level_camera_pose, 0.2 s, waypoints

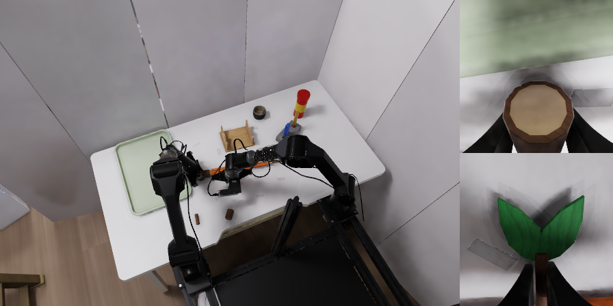R -1 1274 658, -4 98 19, -98 -1 -17, 8. L -132 1274 686, 46 89 8, -19 1 98, 34. Camera 1292, 0 85 53, 100 1 0
R500818414496598519402499483008 L467818422546589508481501598034

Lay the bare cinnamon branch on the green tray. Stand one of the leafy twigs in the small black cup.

R500818408497599517402500482004 L466818423544589511475500597023
